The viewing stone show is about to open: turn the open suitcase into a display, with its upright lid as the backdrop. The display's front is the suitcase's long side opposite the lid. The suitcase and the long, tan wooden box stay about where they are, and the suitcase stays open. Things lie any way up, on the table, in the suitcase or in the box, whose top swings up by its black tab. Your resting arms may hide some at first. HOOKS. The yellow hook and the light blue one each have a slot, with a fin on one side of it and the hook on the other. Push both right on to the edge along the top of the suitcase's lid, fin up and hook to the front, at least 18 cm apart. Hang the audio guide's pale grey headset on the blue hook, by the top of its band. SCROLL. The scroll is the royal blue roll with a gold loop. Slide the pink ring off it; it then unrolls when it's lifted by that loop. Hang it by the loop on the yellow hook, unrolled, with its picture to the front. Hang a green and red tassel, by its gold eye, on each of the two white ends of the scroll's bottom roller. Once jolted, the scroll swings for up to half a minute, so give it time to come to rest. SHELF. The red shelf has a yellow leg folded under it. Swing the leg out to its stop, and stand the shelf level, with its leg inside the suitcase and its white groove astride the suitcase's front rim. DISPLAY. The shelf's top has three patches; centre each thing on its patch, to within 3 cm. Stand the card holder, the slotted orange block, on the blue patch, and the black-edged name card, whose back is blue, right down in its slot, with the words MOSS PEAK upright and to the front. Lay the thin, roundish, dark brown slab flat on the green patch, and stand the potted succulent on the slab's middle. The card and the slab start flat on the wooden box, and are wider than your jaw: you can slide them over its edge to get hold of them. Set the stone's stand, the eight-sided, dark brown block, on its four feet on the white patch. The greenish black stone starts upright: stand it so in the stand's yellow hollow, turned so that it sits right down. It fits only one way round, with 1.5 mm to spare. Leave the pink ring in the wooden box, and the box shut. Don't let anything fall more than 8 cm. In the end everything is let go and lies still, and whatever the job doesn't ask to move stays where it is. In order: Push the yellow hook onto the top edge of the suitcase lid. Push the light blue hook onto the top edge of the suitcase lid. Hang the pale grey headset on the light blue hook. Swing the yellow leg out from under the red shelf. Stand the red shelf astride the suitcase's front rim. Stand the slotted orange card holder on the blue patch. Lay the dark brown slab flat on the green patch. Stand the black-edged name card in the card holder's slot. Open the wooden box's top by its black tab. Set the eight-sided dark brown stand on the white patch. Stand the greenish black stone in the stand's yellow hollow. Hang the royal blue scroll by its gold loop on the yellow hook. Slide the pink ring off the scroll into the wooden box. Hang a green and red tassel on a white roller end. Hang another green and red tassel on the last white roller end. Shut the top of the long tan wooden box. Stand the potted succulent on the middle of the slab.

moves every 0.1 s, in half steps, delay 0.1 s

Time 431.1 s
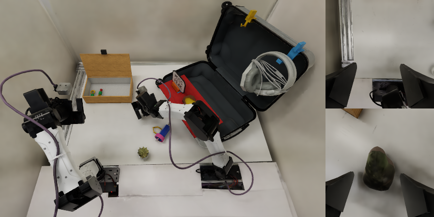C559 R476729386464572560586500552086 L406669341496575567600500506080

R500500500499500498460
R500500500500500500460
R502502496499500498460
R502502496499500498460
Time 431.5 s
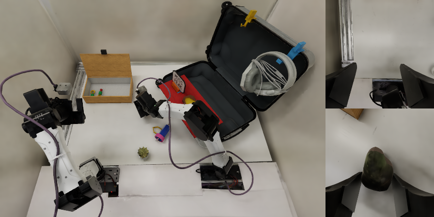C559 R475729386464572560586500552053 L406669341496575567600500506080

R502500496499500498460
R502500496
R502500496
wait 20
R502482499
R503466498
R504436500
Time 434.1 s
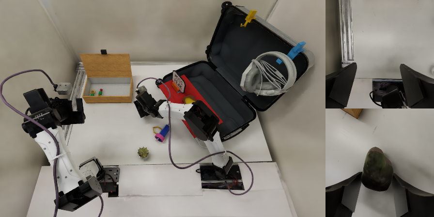C559 R476729386465573559586499552053 L406669341496574567600500506080

R503408501
R504380500502496508490
R500354504506494515490
R519332501504486523490
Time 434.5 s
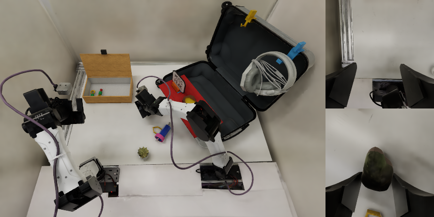C559 R480724382471579554585496553053 L406669341496574567600500506080

R511358507505488525490
R532360500501484527490
R546368488499480526490
R562368472495474528490
